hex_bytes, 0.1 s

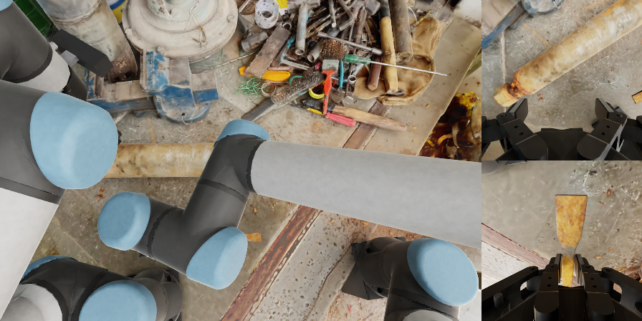R -62 635 53, 34 94 0, -1 0 100, 17. L -278 461 235, -2 100 -1, 84 1 -54, 85. Camera 767, -1 94 35, 100 1 0

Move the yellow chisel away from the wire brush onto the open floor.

81B805848800800800FFF800800800800800800006
